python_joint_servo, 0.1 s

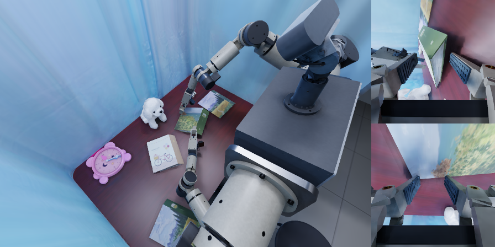R joints -144 -111 134 -72 -50 -40 53, 498 -128 26, 19 17 -97, -32 94 11, 46. L joints 73 101 107 74 -55 -40 -22, 326 -35 45, 50 -78 -37, -29 25 -92, 61. Camera 76 353 821, 35 -43 -83, -77 -64 0
right.servo_j([-2.510, -1.932, 2.344, -1.249, -0.866, -0.705, 0.933])
right.gripper.move(0.046)
left.servo_j([1.278, 1.766, 1.869, 1.300, -0.954, -0.693, -0.392])
left.gripper.move(0.061)

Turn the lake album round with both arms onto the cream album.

right.servo_j([-2.511, -1.931, 2.345, -1.249, -0.868, -0.706, 0.934])
right.gripper.move(0.045)
left.servo_j([1.285, 1.773, 1.873, 1.295, -0.949, -0.675, -0.391])
left.gripper.move(0.062)
